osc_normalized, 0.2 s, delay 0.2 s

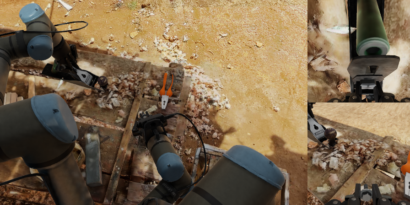R 517 98 87, 73 44 -53, 52 -85 1, 20. L 667 432 84, -2 -23 -97, 99 -11 0, 20. Camera 112 -22 1073, 43 9 -90, 20 -98 0

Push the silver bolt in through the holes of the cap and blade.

[0.003, -0.001, 0.017, 0.000, 0.000, 0.024, 0.78, -0.001, 0.003, 0.005, 0.000, 0.000, 0.000, 0.77]
